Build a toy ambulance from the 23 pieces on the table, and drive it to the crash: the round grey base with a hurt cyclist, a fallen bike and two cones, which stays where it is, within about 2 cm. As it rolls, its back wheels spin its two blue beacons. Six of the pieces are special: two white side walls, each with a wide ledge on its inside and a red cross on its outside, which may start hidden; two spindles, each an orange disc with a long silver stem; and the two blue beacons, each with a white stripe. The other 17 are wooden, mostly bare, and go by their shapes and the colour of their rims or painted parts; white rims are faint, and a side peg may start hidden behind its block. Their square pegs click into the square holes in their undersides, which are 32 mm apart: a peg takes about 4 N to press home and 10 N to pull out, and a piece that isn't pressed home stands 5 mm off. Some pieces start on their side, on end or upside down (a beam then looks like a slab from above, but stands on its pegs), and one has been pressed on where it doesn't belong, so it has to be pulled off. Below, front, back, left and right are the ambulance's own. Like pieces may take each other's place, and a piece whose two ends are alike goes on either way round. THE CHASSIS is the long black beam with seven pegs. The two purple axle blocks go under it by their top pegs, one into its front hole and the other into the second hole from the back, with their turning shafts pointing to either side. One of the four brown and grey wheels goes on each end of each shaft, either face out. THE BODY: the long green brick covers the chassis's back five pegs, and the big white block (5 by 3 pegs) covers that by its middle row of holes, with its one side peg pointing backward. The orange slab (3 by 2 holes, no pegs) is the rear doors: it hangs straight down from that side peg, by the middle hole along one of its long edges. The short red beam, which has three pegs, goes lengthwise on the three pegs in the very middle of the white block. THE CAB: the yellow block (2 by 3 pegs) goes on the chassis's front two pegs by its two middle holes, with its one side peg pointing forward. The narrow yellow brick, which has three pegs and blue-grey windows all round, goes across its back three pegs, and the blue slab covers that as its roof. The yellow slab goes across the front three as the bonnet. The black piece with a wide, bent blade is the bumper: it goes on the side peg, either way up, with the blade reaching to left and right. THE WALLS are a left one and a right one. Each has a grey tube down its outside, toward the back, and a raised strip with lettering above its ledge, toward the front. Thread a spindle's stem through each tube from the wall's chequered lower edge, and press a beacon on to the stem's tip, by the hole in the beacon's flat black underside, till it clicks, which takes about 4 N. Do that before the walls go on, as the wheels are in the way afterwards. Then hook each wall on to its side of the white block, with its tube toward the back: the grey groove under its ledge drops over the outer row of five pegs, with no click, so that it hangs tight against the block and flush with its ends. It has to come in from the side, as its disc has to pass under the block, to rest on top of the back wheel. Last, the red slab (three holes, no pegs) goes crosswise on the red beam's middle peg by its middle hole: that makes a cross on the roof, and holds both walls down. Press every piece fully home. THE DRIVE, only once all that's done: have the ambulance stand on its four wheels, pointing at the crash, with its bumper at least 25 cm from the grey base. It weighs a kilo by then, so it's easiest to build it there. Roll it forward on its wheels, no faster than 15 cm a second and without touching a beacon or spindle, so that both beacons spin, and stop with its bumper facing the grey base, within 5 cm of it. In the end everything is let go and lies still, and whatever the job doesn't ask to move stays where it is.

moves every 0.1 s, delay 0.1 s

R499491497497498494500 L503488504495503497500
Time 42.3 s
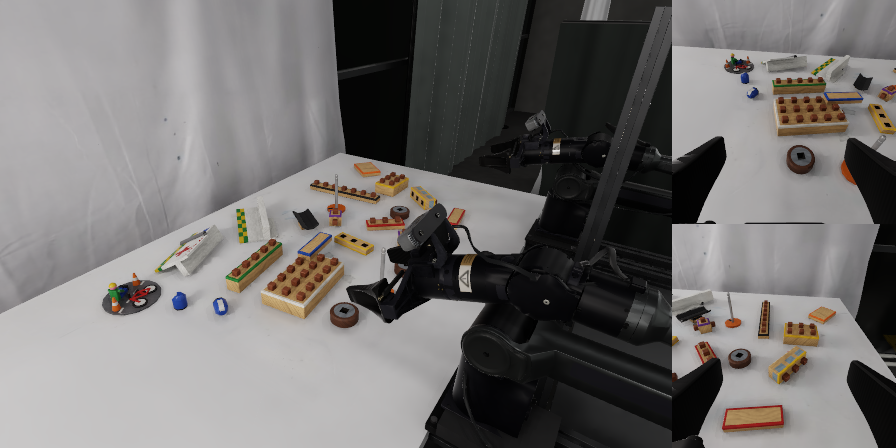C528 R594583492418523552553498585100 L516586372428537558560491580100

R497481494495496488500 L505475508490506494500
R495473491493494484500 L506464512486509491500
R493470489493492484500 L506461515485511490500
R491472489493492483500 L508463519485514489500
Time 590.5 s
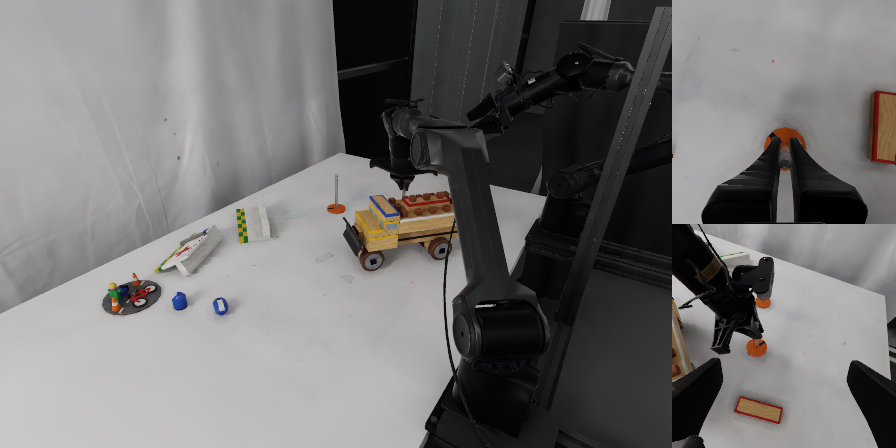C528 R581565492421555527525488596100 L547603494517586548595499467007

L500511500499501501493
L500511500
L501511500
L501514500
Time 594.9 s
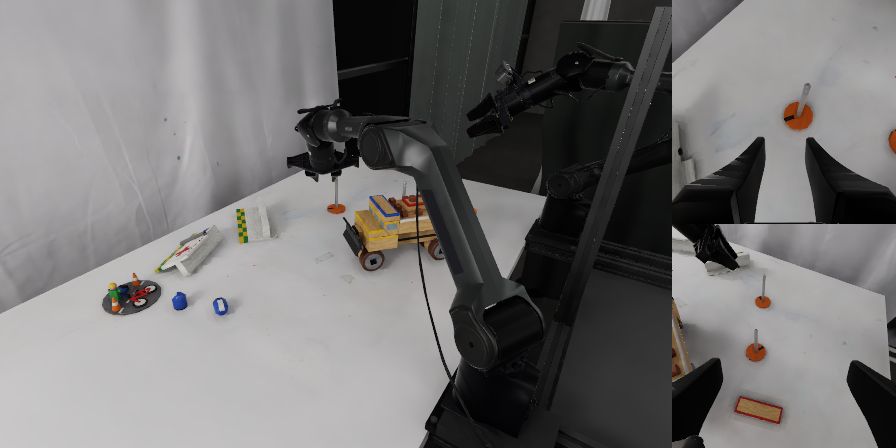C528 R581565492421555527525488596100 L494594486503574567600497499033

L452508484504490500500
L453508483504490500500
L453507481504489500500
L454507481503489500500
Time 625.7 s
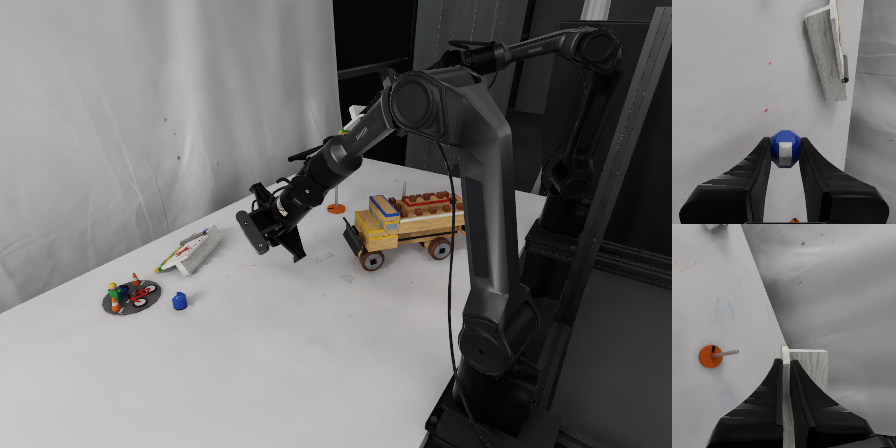C528 R518562496421553531478428566005 L467603428450571550452429552023

R504509519481519497496 L516477520495518521490
R504509518481519497496 L516476521496517521490
R505510517481519497496 L518476521496517522490
R505510515481519497496 L519475520496517522490
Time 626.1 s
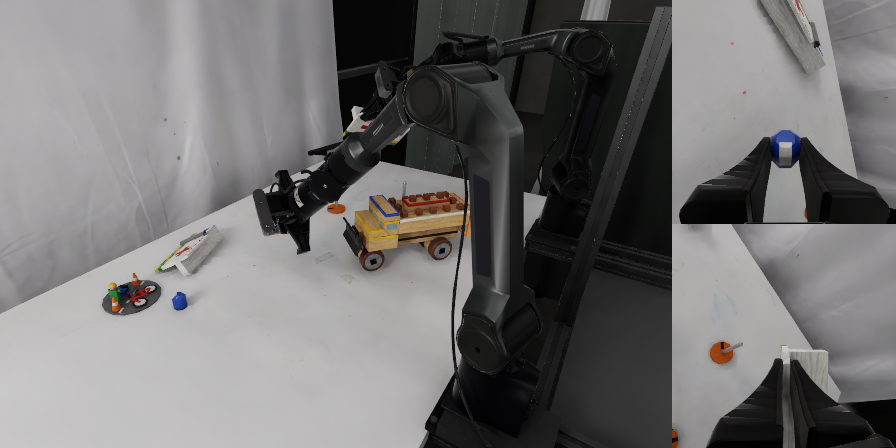C528 R519563501428561535491442581005 L473599435448564557478426563023

R506511514481519497496 L520475519497516521490
R506511513481519497496 L521475519498516521490
R507512512481519497496 L522474519499516521490
R507512511481519497496 L524473519499516522490
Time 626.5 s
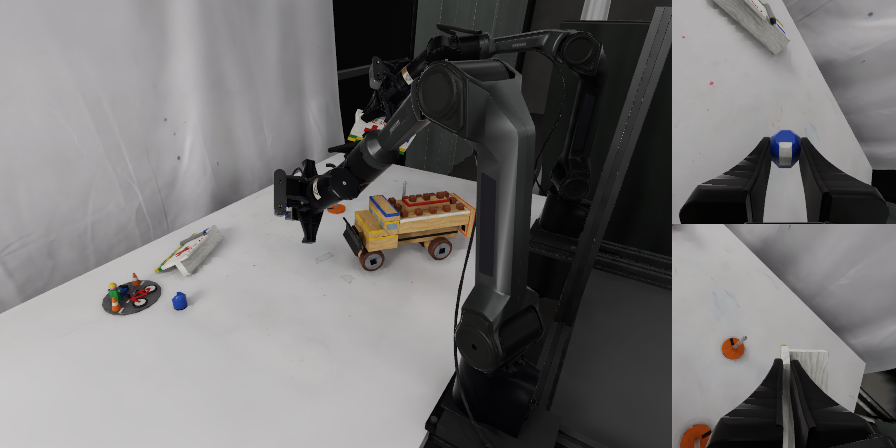C528 R520564504437569536506459591005 L481594441447556564504426567023

R508513510481519496496 L526472519499516522490
R508513509481520496496 L527472519499516523490
R509513507481520496496 L528472518500516522490
R509513506481520496496 L529472517500516523490
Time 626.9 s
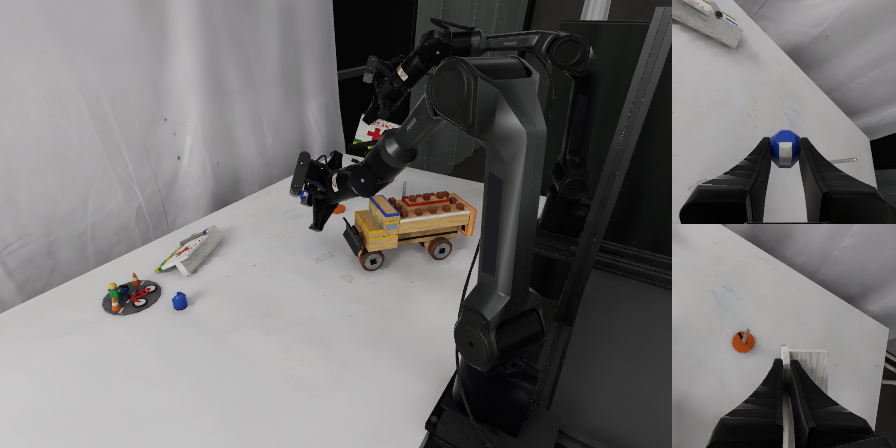C528 R521566506445576534522473594005 L488589446448548571528431567023

R510514505482519496496 L531471516501516523490
R510515504482519496496 L533470515502516523490
R511516502482520495496 L534470514502516523490
R512517501481520495496 L535470513503516523490
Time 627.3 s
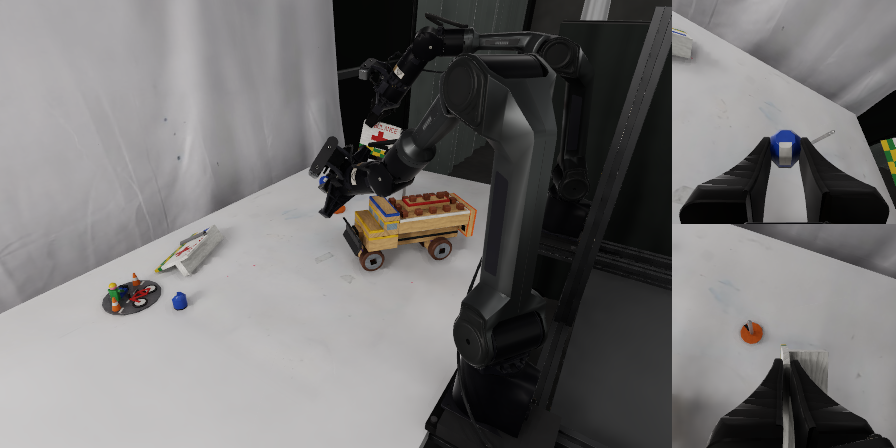C528 R524569507455584530542491590005 L500582452453536581556441559023

R511526500483517491496 L537470512503516523490
R510534500485515488496 L538469510504515523490
R507528500490510490496 L540469509505515523490
R506519500494506494496 L540469508505515522490
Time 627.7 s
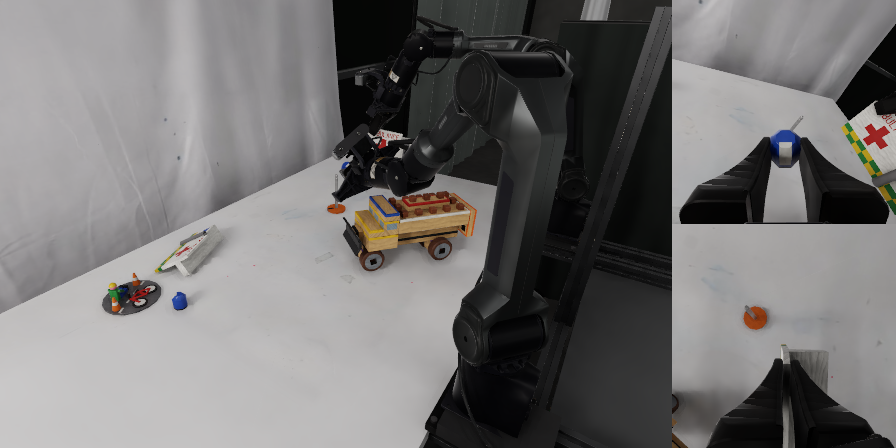C528 R526576506467592523554499584005 L512576456461526589576455546023

R505508501497503497496 L539470506506514521490
R504504501498503499496 L535473504506512519490
R504504501498503499496 L530476503506510516490
R503504501498502499496 L519481501505507511490
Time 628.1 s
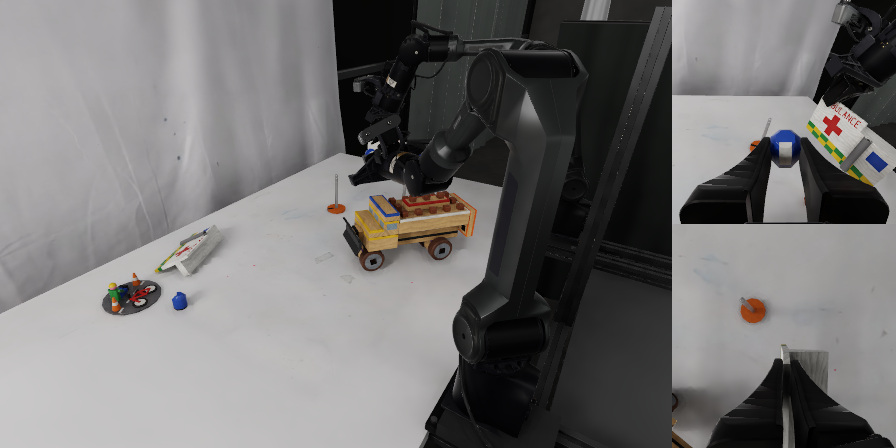C528 R526577506468592522556499583005 L524570458471516594589469533023

R503504501 L516482500504506509490
R503504501 L514483499504505508490
R502504500 L515484499504505508490
R502503499 L514484499505504508490
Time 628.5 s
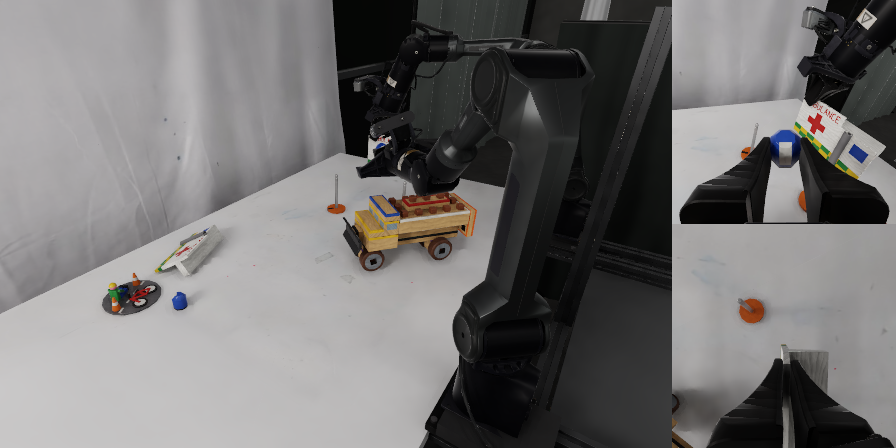C528 R527578506468592522557500582005 L528568458475513596593475528023

R502503499 L512485499505504507490
R501502500 L511485499504504506490
L510486498504504506490
L511486498504504506490
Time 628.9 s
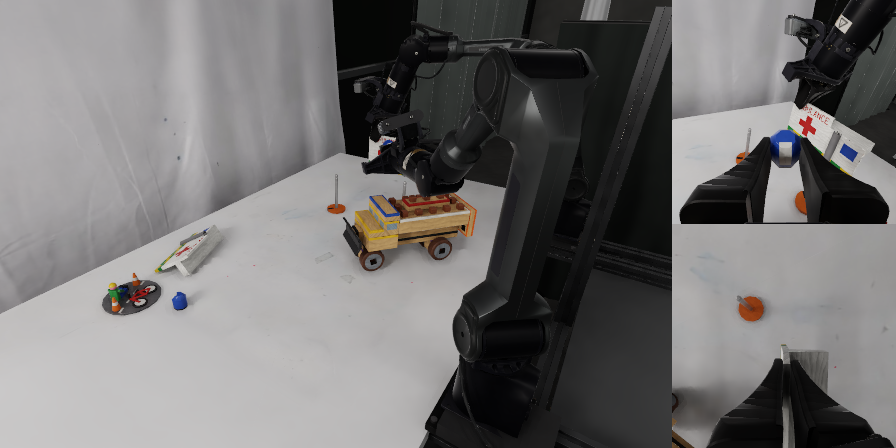C528 R527578506469593522557500582005 L531566458477510597595479524023

L509487498504503505490
L506488499504502504490
L504489499503501503490
L503490499503501502490
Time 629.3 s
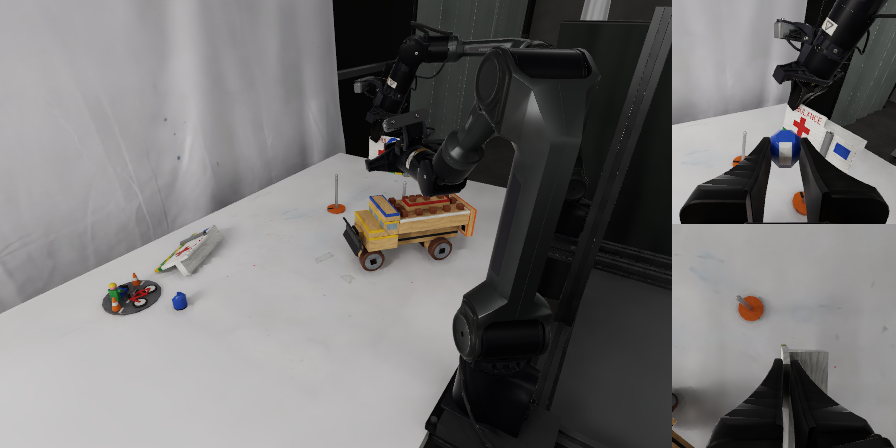C528 R527578506469593522557500582005 L533566458479509597596482522023

L502490499503501502490
L502490498503501502490
L501492499503500501490
L501495499
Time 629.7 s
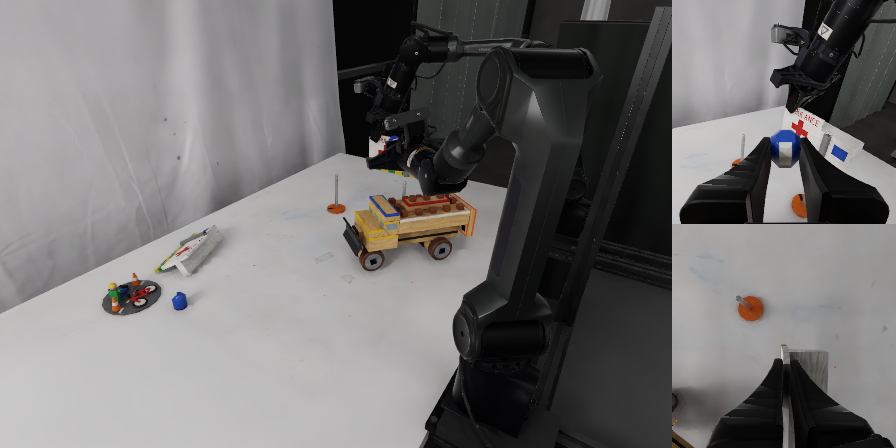C528 R527578506469593522557500582005 L533564458479507598596483521023

L500498500
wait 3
R499503500499501500496
R499505500499501501496
R499505500
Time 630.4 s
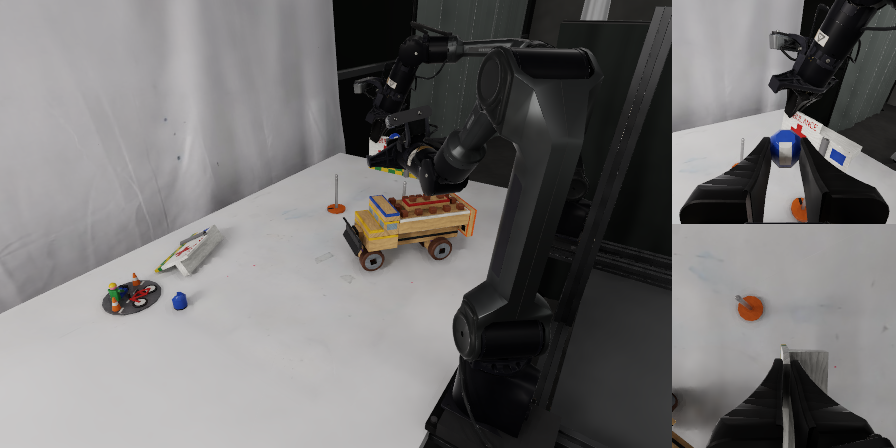C528 R527579506470593521557500582005 L533563458480505598596483521023

R499503500
R498501500
hold
hold
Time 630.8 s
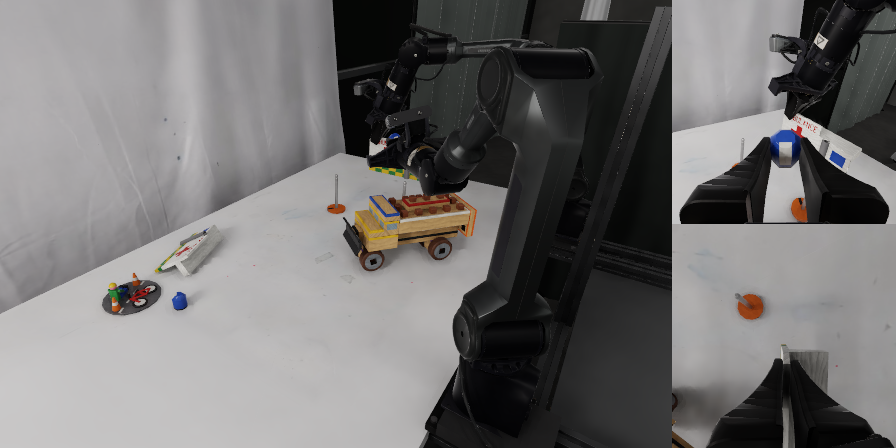C528 R527580506470593521557500582005 L533563458480505598596483521023

hold
hold
hold
hold
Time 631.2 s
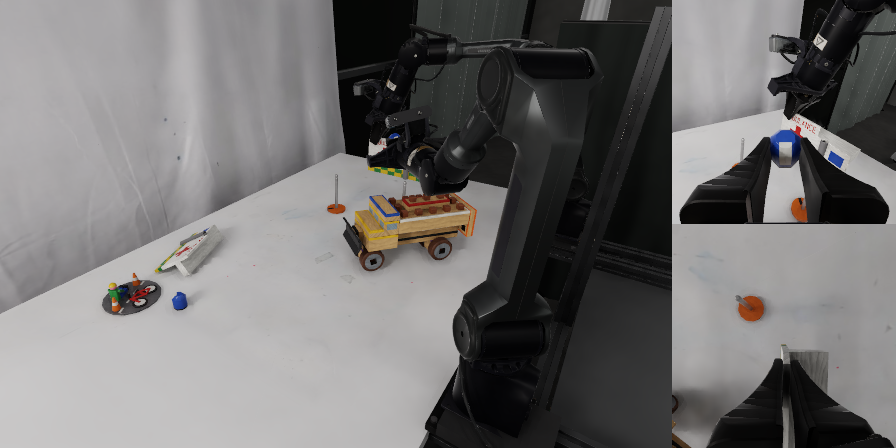C528 R527580506469593521557500582005 L533563458480505598596483521023

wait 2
R500502500
R500506500
R500507500
R500508500
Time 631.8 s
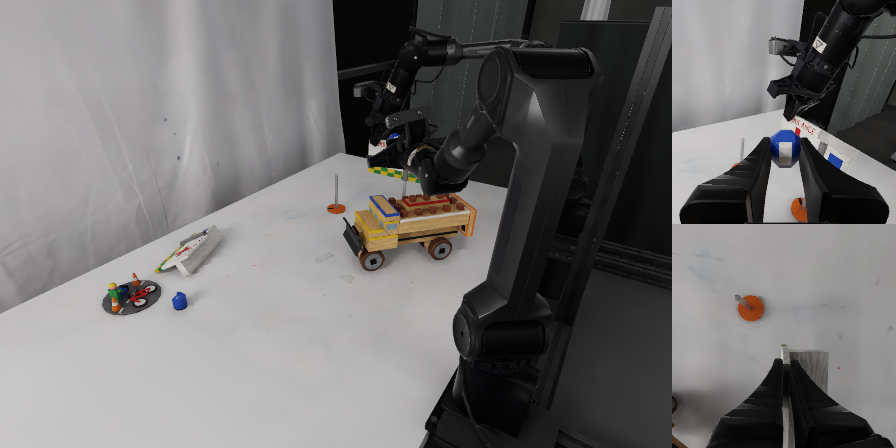C528 R527581506469593521557501582005 L533563458480505598596483521023

R499507500
R499507500
R499507500
R500509500
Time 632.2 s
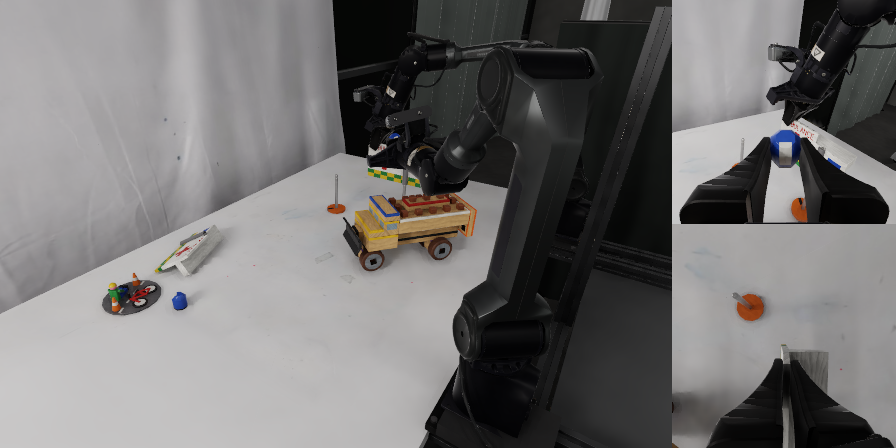C528 R527584506469593521557501582005 L533563458480505598596483521023

R500509500
R500509501
R499508501
R499509501
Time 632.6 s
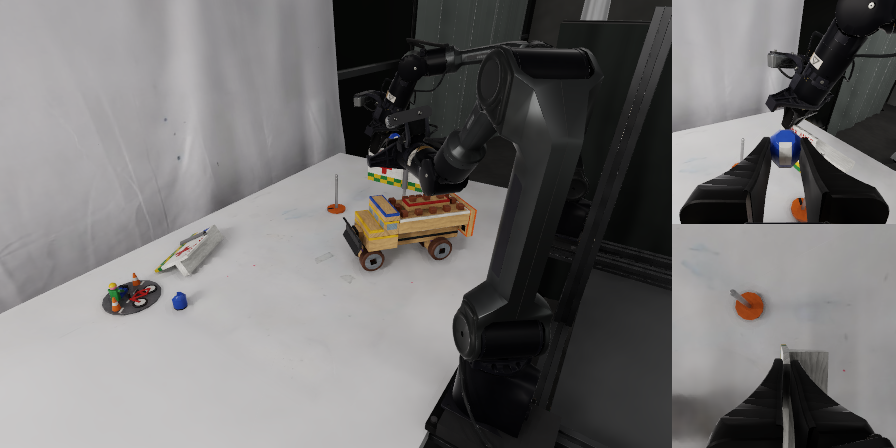C528 R527587506469593521557501582005 L533563458480505598596483521023

R500510501
R500511501
R500511502
R500509502
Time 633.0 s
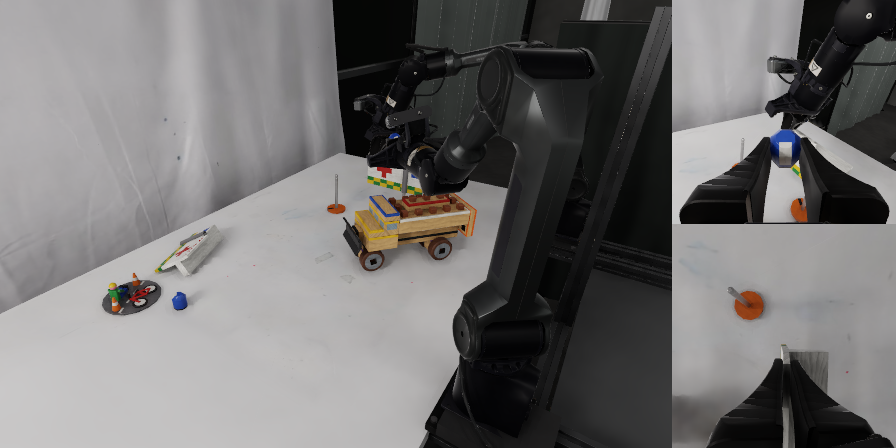C528 R527589506468593521558502582005 L533563458480505598596483521023

R500510502
R500511502
R500513502
R500514502
